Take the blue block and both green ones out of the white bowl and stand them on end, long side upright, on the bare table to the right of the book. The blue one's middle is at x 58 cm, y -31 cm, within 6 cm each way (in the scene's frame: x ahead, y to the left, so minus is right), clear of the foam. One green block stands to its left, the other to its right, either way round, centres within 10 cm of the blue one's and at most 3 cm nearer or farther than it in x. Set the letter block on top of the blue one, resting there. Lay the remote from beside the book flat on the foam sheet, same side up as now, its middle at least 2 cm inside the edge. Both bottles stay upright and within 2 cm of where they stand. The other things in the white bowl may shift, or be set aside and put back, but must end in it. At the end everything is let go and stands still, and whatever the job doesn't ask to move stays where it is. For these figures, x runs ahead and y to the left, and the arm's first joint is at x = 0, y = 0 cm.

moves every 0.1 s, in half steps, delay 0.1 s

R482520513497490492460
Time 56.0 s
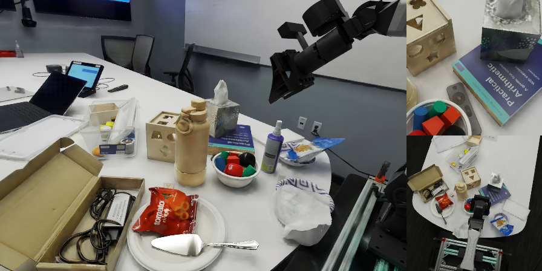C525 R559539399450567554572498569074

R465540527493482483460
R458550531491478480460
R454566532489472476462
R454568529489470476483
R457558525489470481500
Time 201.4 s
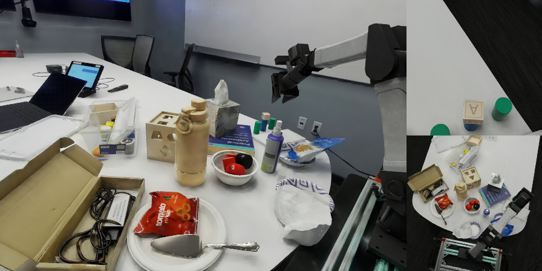C525 R588564476486563577598495521047

R500508500
R500508500
R500508500
R500504500
hold
hold
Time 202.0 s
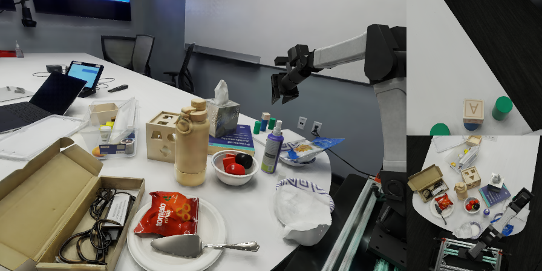C525 R588565476486563576598495521047

hold
hold
hold
hold
hold
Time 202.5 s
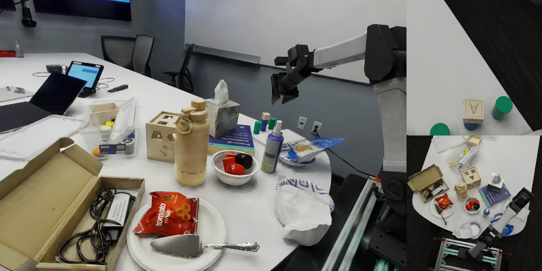C525 R588565476486563576598495521047

hold
hold
hold
hold
hold
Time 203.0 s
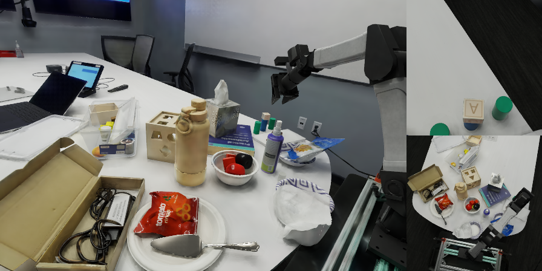C525 R588564476486563576598495521047

done
